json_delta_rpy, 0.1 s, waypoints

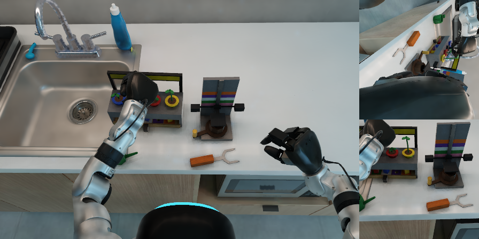R 291 -193 122, 26 80 -54, 26 48 84, 24, tips -43 69 120, -38 99 115, -61 44 48. L 448 164 109, 34 37 -86, 81 -59 7, 14, tips 37 78 120, 38 98 115, 60 45 47. Camera 2 -2 722, 51 4 -86, 5 -100 -2

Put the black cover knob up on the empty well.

{"right": {"position": {"x": 0.1, "y": -0.3, "z": 0.4}, "rotation": {"roll": -0.4, "pitch": -0.4, "yaw": 0.2}, "grip": 0.29, "thumb": {"thumb_x": 0.1, "thumb_y": 1.6, "thumb_z": -0.3}, "index": {"index_x": 0.6, "index_y": -1.4, "index_z": -0.4}}, "left": {"position": {"x": -1.2, "y": 1.2, "z": -10.7}, "rotation": {"roll": 0.0, "pitch": 0.1, "yaw": -0.2}, "grip": 0.00, "thumb": {"thumb_x": 0.0, "thumb_y": -0.1, "thumb_z": 0.0}, "index": {"index_x": 0.1, "index_y": 0.3, "index_z": 0.1}}}
